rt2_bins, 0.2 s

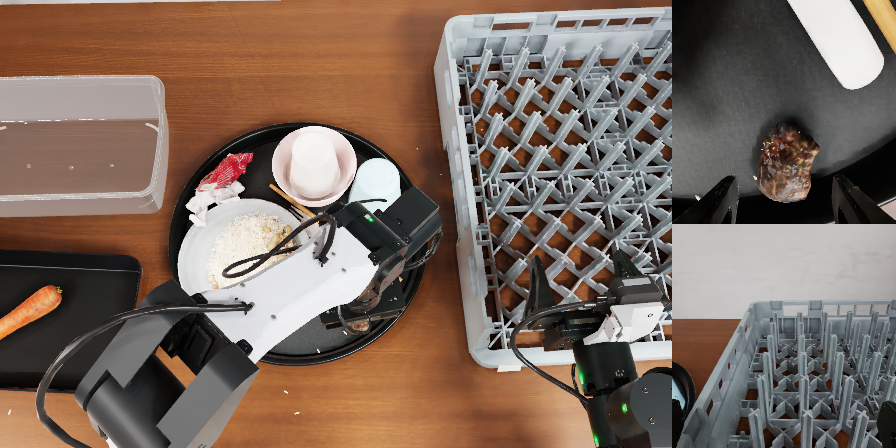R 245 -235 182, 100 7 -6, 7 -100 -3, 94. L 232 12 46, -1 1 -100, 19 -98 -1, 45. Camera 24 43 888, 36 -1 -93, -2 -100 0

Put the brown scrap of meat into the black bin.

0 128 128 128 128 128 128 0 127 128 125 129 129 128 133
